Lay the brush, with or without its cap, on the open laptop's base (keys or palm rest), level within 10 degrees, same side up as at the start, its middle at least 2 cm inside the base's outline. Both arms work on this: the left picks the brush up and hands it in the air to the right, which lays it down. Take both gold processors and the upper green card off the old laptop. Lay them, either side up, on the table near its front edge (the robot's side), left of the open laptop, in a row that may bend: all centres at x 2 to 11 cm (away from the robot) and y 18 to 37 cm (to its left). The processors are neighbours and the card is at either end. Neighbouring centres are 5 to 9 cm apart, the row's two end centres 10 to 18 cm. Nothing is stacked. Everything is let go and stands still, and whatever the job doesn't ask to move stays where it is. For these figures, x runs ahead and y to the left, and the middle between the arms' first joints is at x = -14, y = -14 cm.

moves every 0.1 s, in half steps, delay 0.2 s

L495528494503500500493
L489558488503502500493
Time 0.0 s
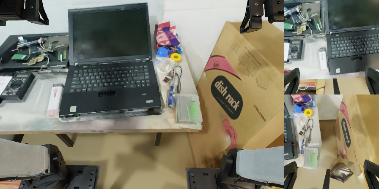C556 R567561339499588547600502499098 L430560345502587550600499499098

L489564483506502500500
L491558481508506500492
L494558481513508499492
L492566480513508499495
L498544486510508499500
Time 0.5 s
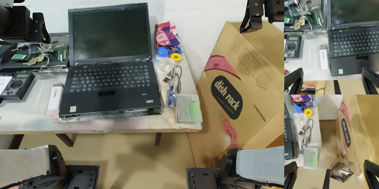C556 R567561339499588547600502499098 L427575342501586550600499501085

L499544487508510500492
L496550490513510502492
L492568483511508500500
L498544489508508500500
L499544490510510499492
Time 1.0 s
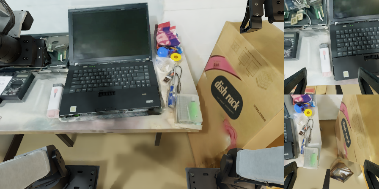C556 R567561339499588547600502499098 L424589339501584554600499500077

L496550493514510501492
L493568484511510500500
L500544489508510500500
L499544490510510499491
L495550494514510501491
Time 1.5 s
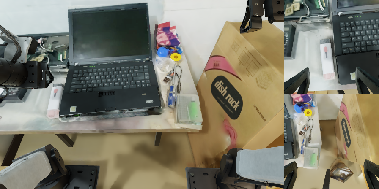C556 R567561339499589547600502499098 L422604335502584555600498499069

L495562488511510500500
L500546492508510500500
L502534496510510502492
L499528499511510500492
L499530496510508499500
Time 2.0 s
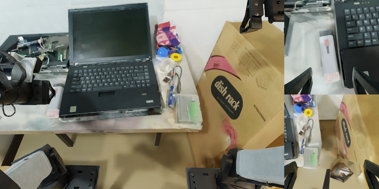C556 R567561339499589547600502499098 L419615333503581558600499498057

L501526499508508500500
L503522500508510500500
L503516500506508500500
L503514500506508500500
L503512503507506499500
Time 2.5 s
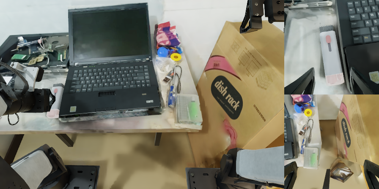C556 R567561339499589547600502499098 L418622332503580560600499496054

L501512501507506499500
L501512501507506499500
L503506503506506500500
L506500503506506500500
L504496504506506500500
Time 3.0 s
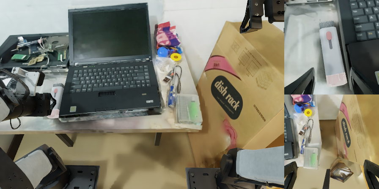C556 R567561339499589547600502499098 L418625331504579561600499496054

L503496506506506500500
L503494506506506500500
L503494506506504500500
L503496506504504499500
L503498503
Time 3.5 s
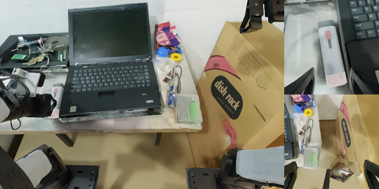C556 R567561339499589547600502499098 L418625331504579562600499494054

hold
hold
hold
hold
L497508506
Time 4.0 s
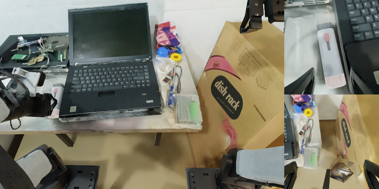C556 R567561339499589547600502499098 L419625332506578563600498493054

L495516510
L497526511
L501534513
L503536509
L505536506
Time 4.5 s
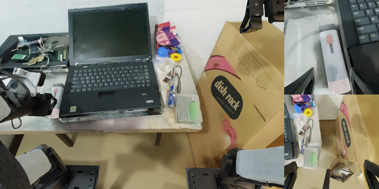C556 R567561339499589547600502499098 L417628334505577564600500493054

L506530503
L506524503
L504516499
L503514497
L500514494
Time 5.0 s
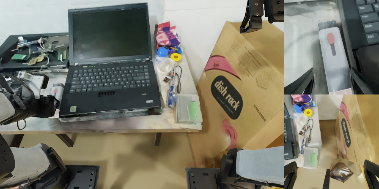C556 R567561339499589547600502499098 L417632336505576565600499493054

L496514493494498500500
L490514490494498500500
L488512490493498501500
L485514490493498501500
L481512491493498504500
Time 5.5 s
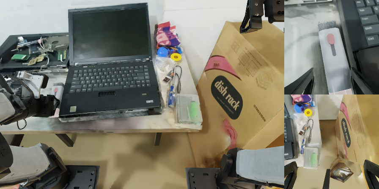C556 R567561339499589547600502499098 L416632336507575566600498492054

L485516492491498505500
L486518491490496507500
L489524491490496507500
L493530490488496508500
L496536487487494507500
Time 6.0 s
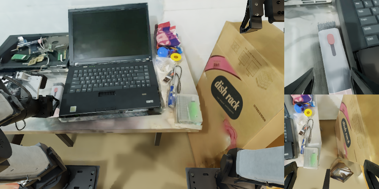C556 R567561339499589547600502499098 L416632337509573567599496491054

L496540481486494505500
L501540477483494502494
L502540473480494502494
L500540473479492503488
L497540473479492503488
